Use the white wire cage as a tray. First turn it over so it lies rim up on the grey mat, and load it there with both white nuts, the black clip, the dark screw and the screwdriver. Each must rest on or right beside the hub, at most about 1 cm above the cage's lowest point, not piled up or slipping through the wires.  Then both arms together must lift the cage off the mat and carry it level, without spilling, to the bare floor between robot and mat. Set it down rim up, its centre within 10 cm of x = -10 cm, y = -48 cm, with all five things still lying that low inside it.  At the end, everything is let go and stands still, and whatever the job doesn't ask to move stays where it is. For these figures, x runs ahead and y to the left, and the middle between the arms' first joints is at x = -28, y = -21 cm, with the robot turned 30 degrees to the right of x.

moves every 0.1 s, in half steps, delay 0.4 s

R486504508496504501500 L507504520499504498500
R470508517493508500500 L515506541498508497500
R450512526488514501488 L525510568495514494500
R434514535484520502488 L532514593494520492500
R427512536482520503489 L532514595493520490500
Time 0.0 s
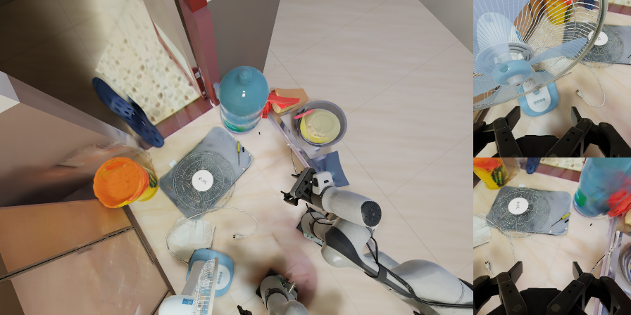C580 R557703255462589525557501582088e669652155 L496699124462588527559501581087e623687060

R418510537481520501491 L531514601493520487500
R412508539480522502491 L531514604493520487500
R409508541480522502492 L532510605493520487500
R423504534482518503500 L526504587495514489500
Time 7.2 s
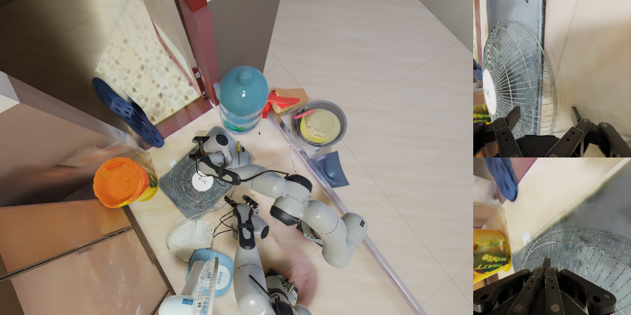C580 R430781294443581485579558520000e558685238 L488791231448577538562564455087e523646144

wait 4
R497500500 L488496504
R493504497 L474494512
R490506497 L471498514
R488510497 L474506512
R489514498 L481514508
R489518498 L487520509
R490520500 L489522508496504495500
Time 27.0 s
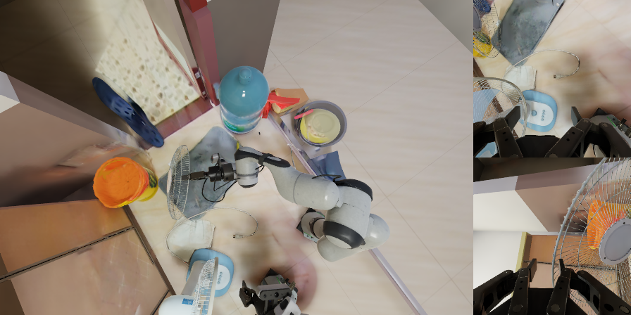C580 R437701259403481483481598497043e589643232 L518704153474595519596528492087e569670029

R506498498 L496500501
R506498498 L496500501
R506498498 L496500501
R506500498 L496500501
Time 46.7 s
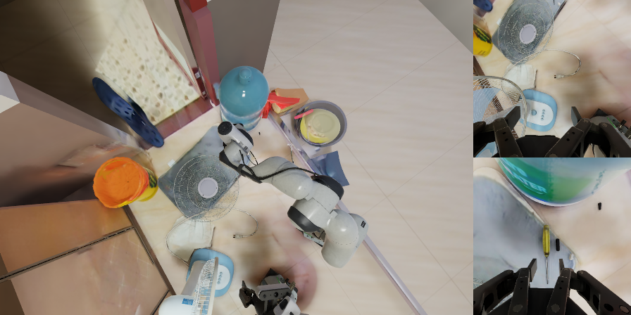C580 R501773314516599499599484503043e571660237 L518704153473595518596528494087e570670029

R495500504
R494500502
R496500501
R496502501
R497502500
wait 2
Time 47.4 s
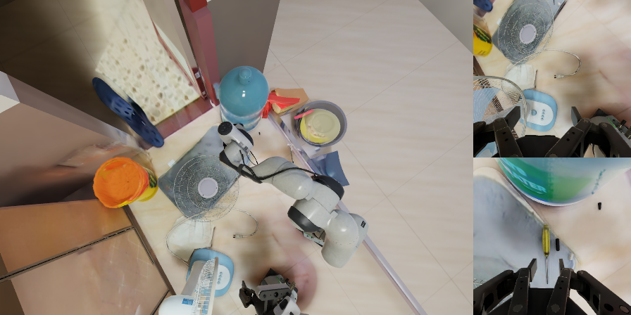C580 R501773314516599499599484503043e571660237 L518704153473595518596528494087e570670029

R499524506
R500544510
R499570516
R498586521
R498580521
R499574523
R496560522
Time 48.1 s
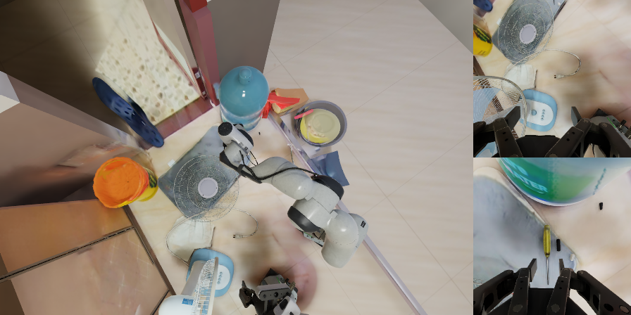C580 R501776314516599500599484503043e570661237 L518704153473595518596528494087e570670029

R496548522
R495542521
R495536521
R495534521
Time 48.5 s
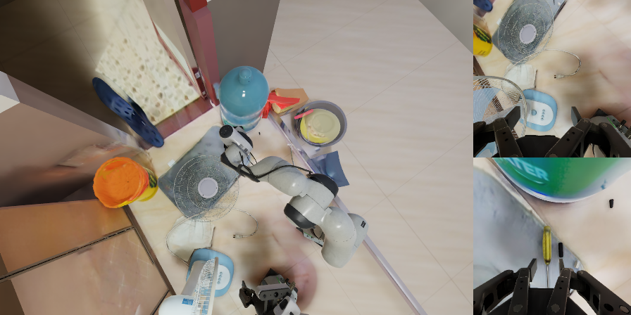C580 R502786314516599499599484503043e569665239 L518704153473595518596528494087e570670029

R495534521
R494534519
R496534518
R496532518
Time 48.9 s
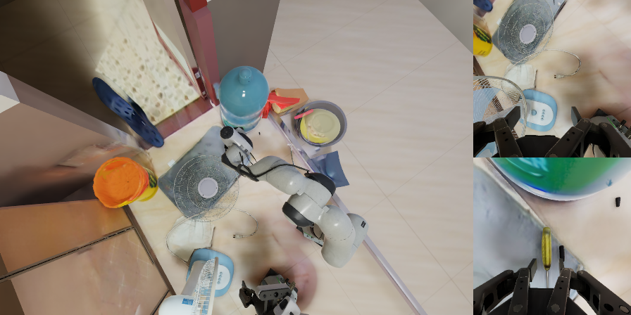C580 R502790314516599499599484503043e568667240 L518704153473595518596528494087e570670029

R494526519
R494520519
R494516519
R494514519
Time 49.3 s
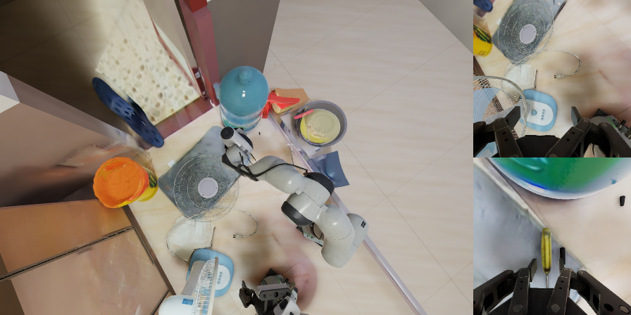C580 R502793315516599499599484503043e568668240 L518704153473595518596528494087e570670029

R494514519
R493512517
R495510514
R496506508
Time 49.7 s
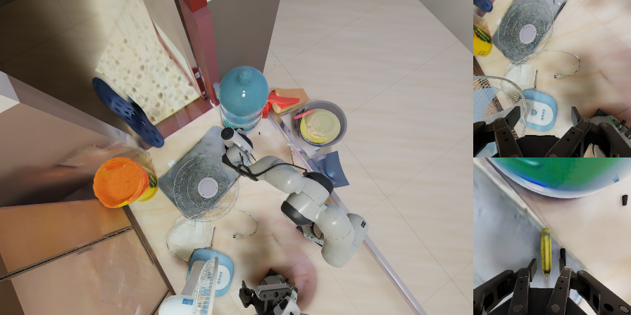C580 R502794315516599499599484503043e567670241 L518704153473595518596528494087e570670029

hold
R500496497
R504496495
R505496494
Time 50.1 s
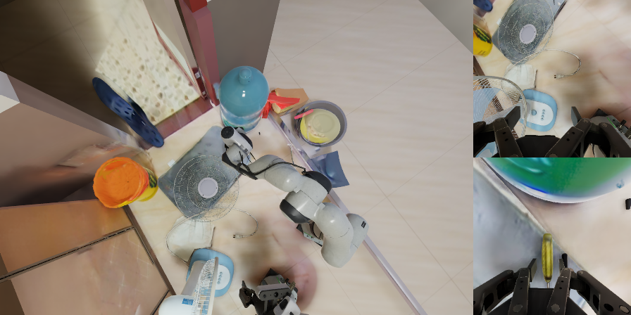C580 R502796317516599500599484503043e567671242 L518704153473595518596528494087e570670029

R505496494
R504496495
R504496495
R502498496
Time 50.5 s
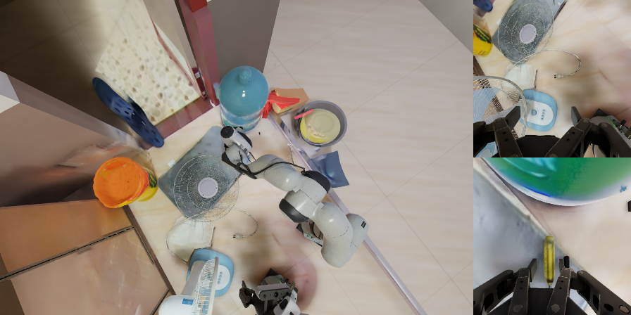C580 R501796318515599500599485503043e567672242 L518704153473595518596528494087e570670029

R502498496
R502498496
R502494496
R502490496
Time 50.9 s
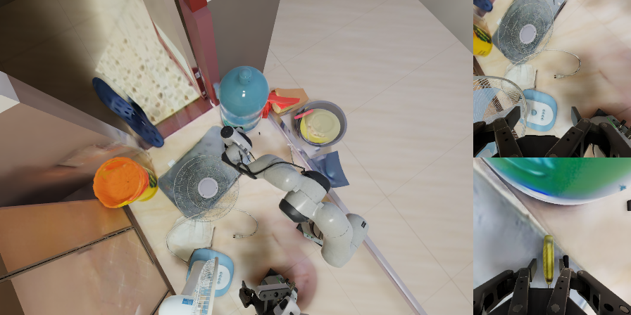C580 R502796317516599500599484503043e567672242 L518704153473595518596528494087e570670029

R502490496500500500460
R500490497500500500460
R500490497500500500460
R500492497500500500477
R499492498501500502484
R499492498501500502484
R499492498501500502484
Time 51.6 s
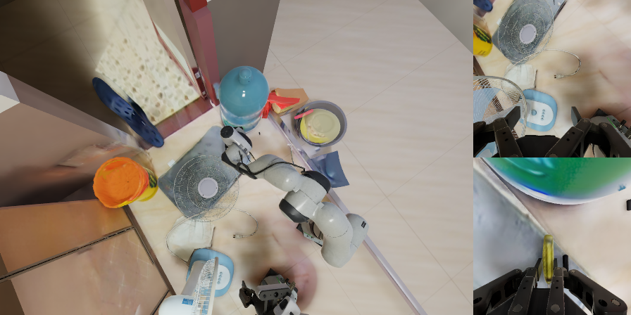C580 R502796317516599499599484503016e567672242 L518704153473595518596528494087e570670029

R500492497
R502494499
R503498498
R505500496
R505482496
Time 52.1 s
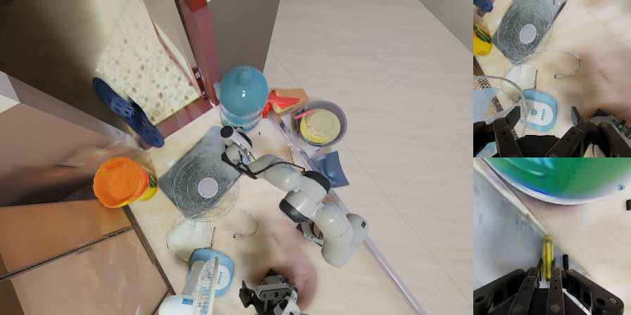C580 R501795317516599499599484503016e567672242 L518704153473595518596528494087e570670029

R505462496
R503426498
R503396498
R490382473499490498490
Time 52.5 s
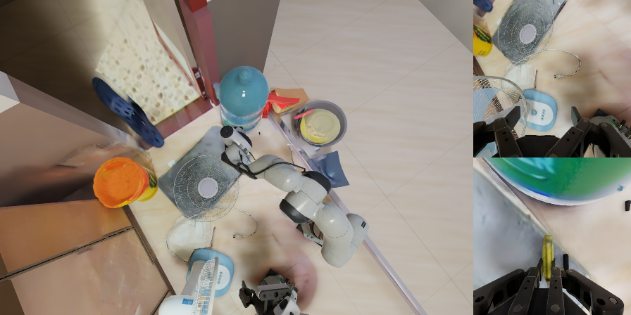C580 R501795317516599500599484503016e567671242 L518704153473595518596528494087e570670029

R476380446498480497490
R462414424496472495490
R457448413496468495490
R454478412496466495490
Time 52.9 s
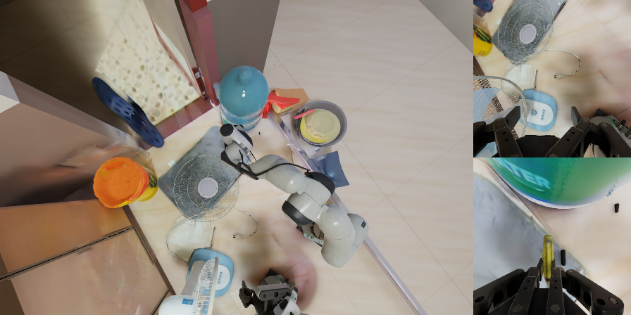C580 R500783317515599500599485504016e569666239 L518704153473595518596528494087e570670029

R473498443499476496490
R475504449501476494490
R474504450501472494490
R465500441501468494490
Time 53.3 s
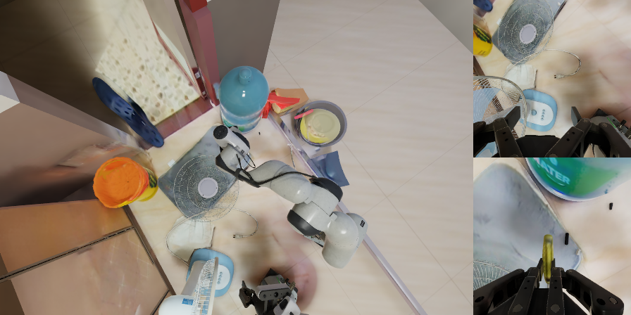C580 R493770305515599499597486518016e569659233 L518704153473595518596528494087e570670029

R471496457504474495490
R470494452504474495490
R469494451504472495490
R465496441504468495490
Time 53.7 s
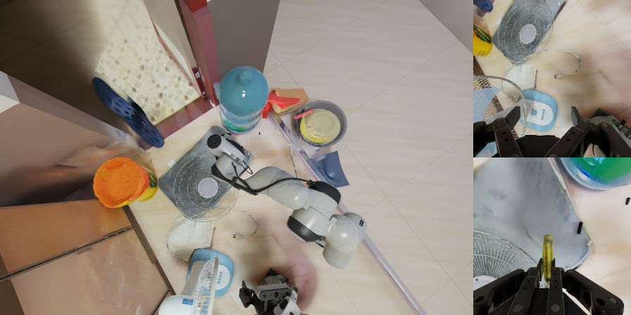C580 R487771294515599498594486530016e568658230 L518704153473595518596528494087e570670029

R474496457504474495490
R472498454505474494490
R468500452504472495490
R462502444504468495490
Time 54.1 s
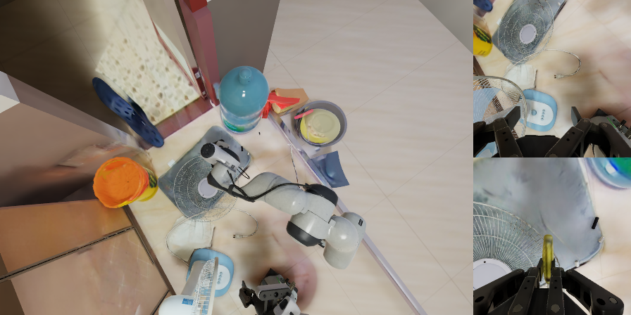C580 R481771285515599499590486542016e566658227 L518704153473595518596528494087e570670029

R469502461504476495490
R466510460504476495490
R462516458504474495490
R453524452504470495490
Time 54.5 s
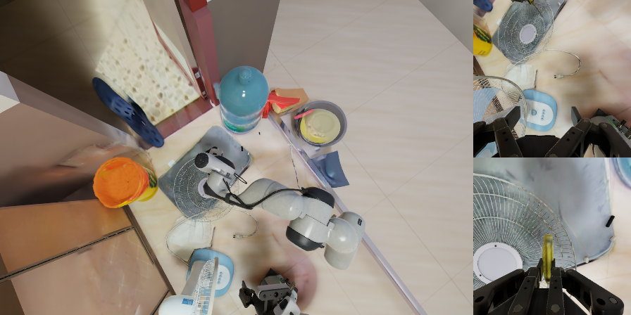C580 R475771275516599500583487553016e564658224 L518704153473595518596528494087e570670029

R459524468505476496490
R457536467505478496490
R451546469505478496490
R441556463505476496490
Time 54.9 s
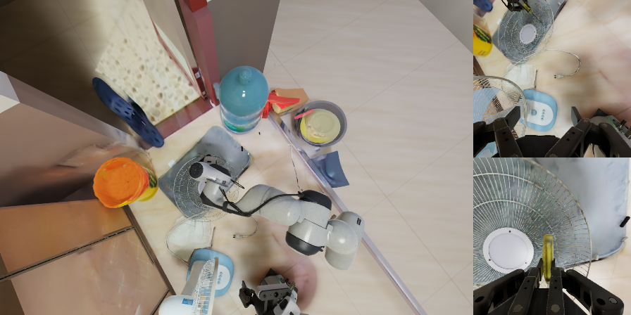C580 R471772265516599501576487563016e563658221 L518704153473595518596528494087e570670029

R446548480506482498490
R442556481504482499490
R442556485506484501490
R443556487506484501490
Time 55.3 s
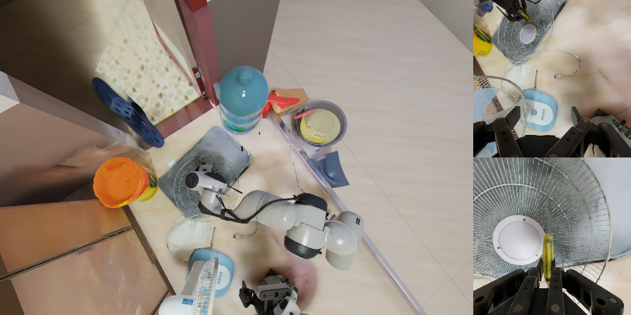C580 R467775255518598502569486571016e560660219 L518704153473595518596528494087e570670029

R446550494506488501490
R452550502507490503490
R458548511507492503490
R463546517507494503490
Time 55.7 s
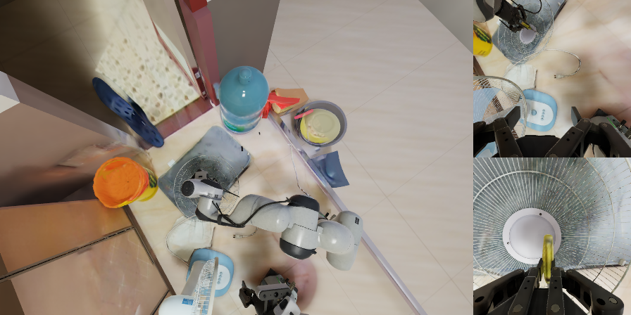C580 R463782248519598502563486576016e557664217 L518704153473595518596528494087e570670029

R465542520505494504490
R465536520505496504490
R468534521505496504490
R468534521507496503490
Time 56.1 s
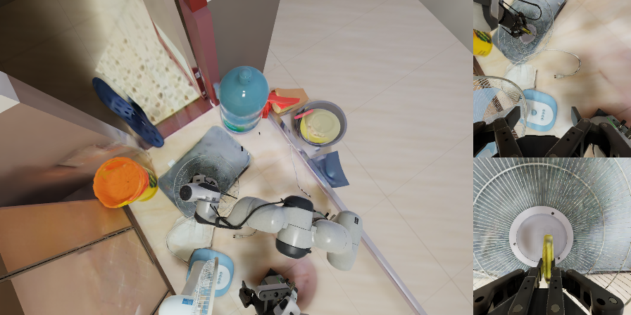C580 R461787245520598503561486578016e554668216 L518704153473595518596528494087e570670029

R470534520507496503490
R471534521507496503490
R471530521508496504490
R469524522506498505490
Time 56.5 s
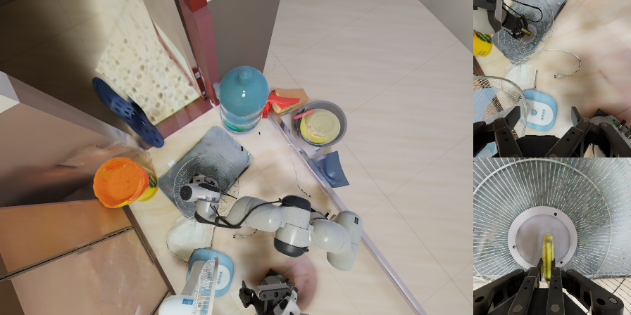C580 R461790245520598503560486578016e553670216 L518704153473595518596528494087e570670029

R471518521506498505490
R474516522507498503490
R474516522507498503490
R474516522507498503490
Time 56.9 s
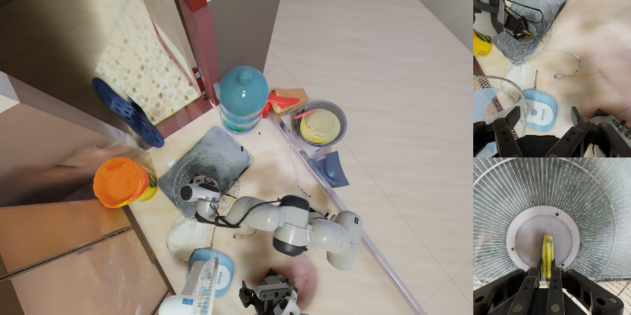C580 R460792245519598503560486579016e552671217 L518704153473595518596528494087e570670029

R476516518
R478512514
R481504508
R489502505
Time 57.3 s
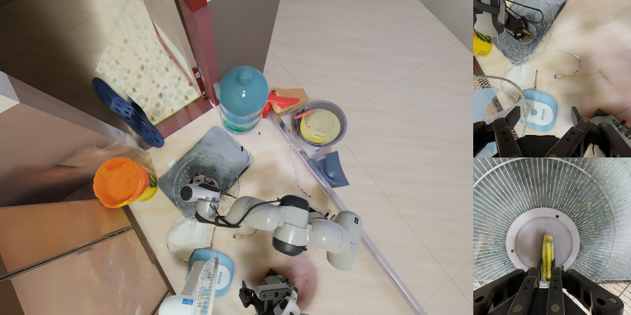C580 R460793246519598505559485579016e552673217 L518704153473595518596528494087e570670029

R497500502
hold
hold
hold
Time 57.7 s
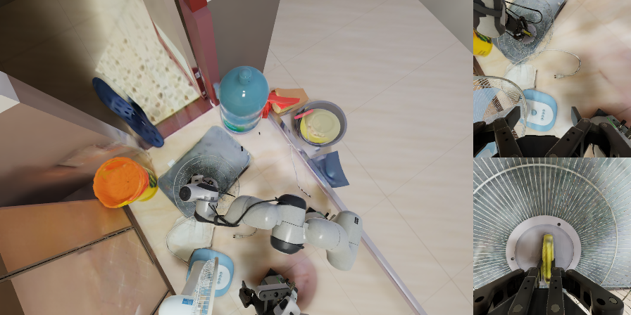C580 R457794247518598506558484580016e551675217 L518704153473595518596528494087e570670029

hold
R492486503
R483470507
R477470509
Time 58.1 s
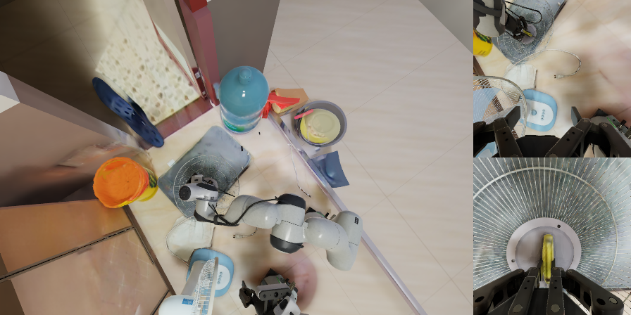C580 R456794247518598506559484579016e551676218 L518704153473595518596528494087e570670029

R474472509500500500490
R484486505
R493500500
R500508497
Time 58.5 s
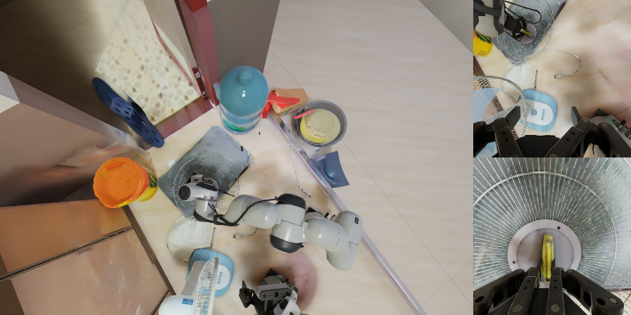C580 R455793248517598506560485578016e550676218 L518704153473595518596528494087e570670029

R504512495
R502504496
R501496494
R499490496499498498514
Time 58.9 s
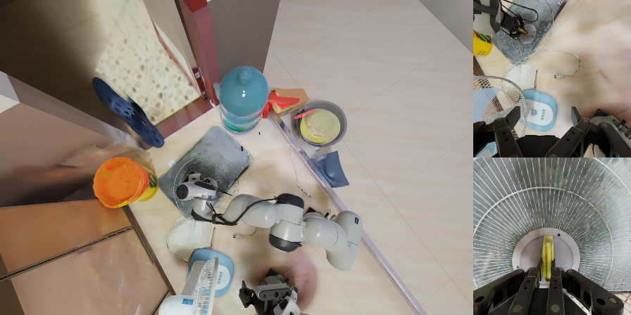C580 R452792250516599507561485578016e550678218 L518704153473595518596528494087e570670029

R499488496499498498514
R501490494499498498514
R502490496
R502492496
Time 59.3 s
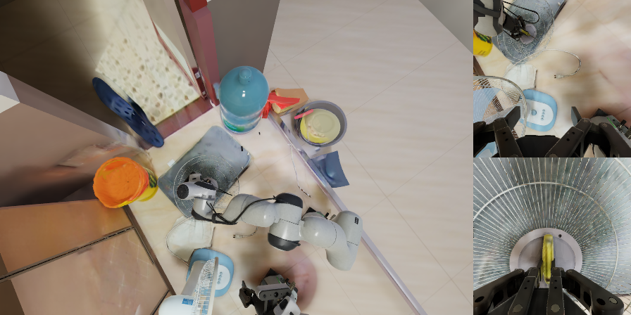C580 R452794250516598506561485578016e549680218 L518704153473595518596528494087e570670029

R504492495
R504494495
R502496496
R503498498
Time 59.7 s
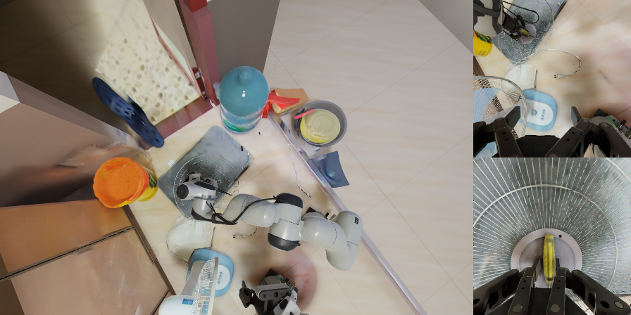C580 R452794250516598506561485578030e549680218 L518704153473595518596528494087e570670029

hold
hold
R504478502
R508456504
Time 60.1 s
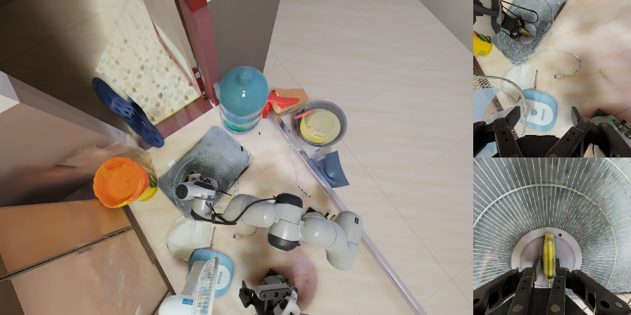C580 R452793249517598506561485578030e549680218 L518704153473595518596528494087e570670029

R529430523498494501500
R554410540500492503500
R585398562498490504500
R614396575495488504500
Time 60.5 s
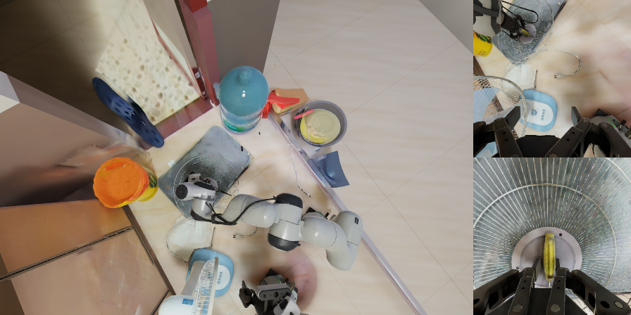C580 R452792249517598506560485579030e550678218 L518704153473595518596528494087e570670029

R622414572495488504500
R617436563495488506500
R608458550496488508500
R582478525496490508500
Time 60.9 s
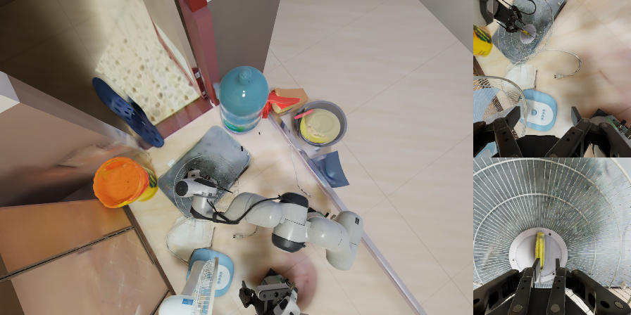C580 R457780257516598507556485582030e555670220 L518704153473595518596528494087e570670029

R578488522494490509500
R579492527494488509500
R584490538493486510500
R574490530493490510500
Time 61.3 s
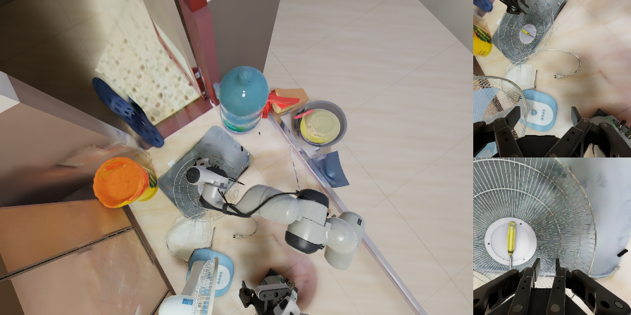C580 R471771269514599507550487586030e564658223 L518704153473595518596528494087e570670029

R575490532493490510507
R578492532494490512507
R583494536494488512506
R570496526494490512500
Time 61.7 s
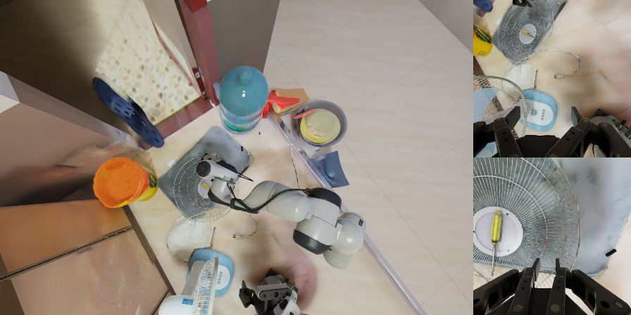C580 R480770276513599506544489589030e570652225 L518704153473595518596528494087e570670029

R573498529494490512500
R574500530494490512500
R580502536494488512500
R569500527495492511500
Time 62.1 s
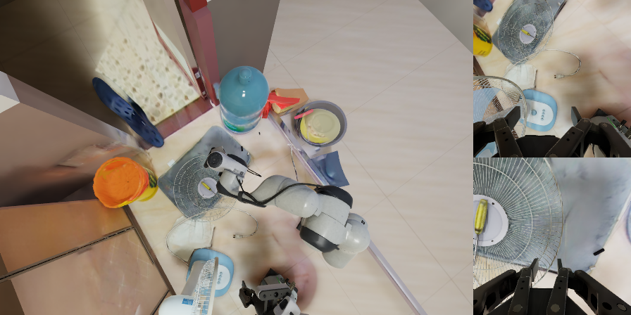C580 R490770284510599505538492592037e576649227 L518704153473595518596528494087e570670029

R571504530495492511500
R571508530495492511500
R577512535495490511500
R564510527497494510500
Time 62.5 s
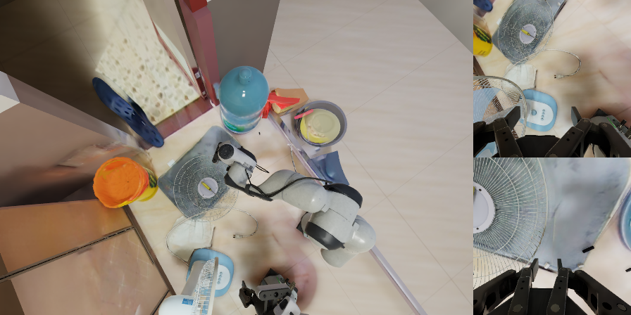C580 R499771292507600503532495595037e580647229 L518704153473595518596528494087e570670029

R560512525497496510500
R554512520499496508500
R549514516499496508500
R545514514499498508500
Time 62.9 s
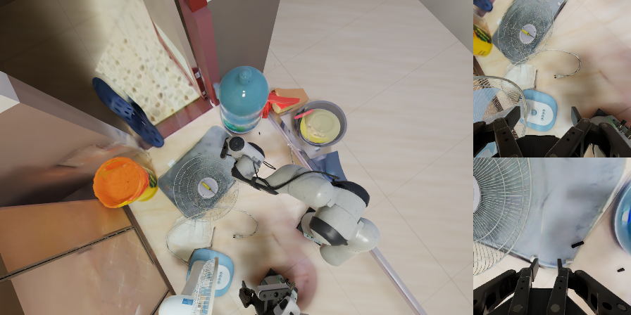C580 R508773299506600501526497596037e584646232 L518704153473595518596528494087e570670029

R538512512499500508500
R533510508499500508500
R526510506499500508500
R522510504499500508500
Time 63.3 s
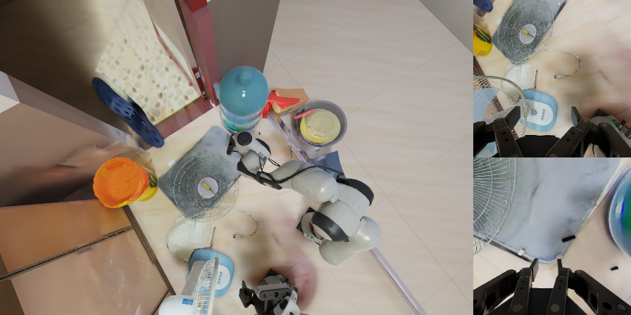C580 R515776303505600500523499597037e586646234 L518704153473595518596528494087e570670029

R522510504500502507500
R521510505500502507500
R521512505500502507500
R517510503500502507500
